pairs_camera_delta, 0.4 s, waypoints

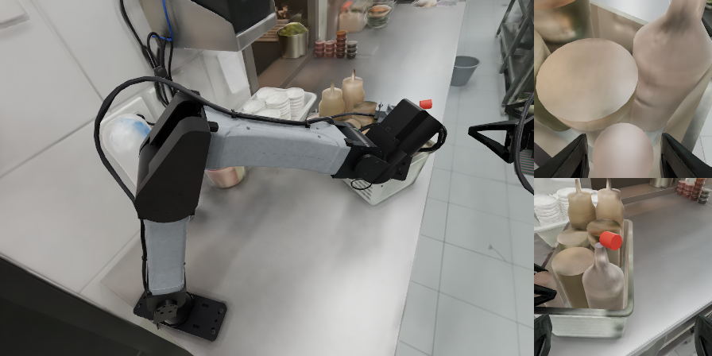R 406 -102 441, -41 -34 85, 86 -45 23, 98. L 257 -52 552, 46 -18 87, 87 24 -42, 48. Camera 549, -15 -69 -71

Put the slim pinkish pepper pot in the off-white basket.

R: position x=+0 y=+0 z=+0 rotation rx=-0.1 ry=-0.1 rz=+0.0 | L: position x=-11 y=+0 z=-20 rotation rx=-0.3 ry=-0.7 rz=+0.7 grip=+41
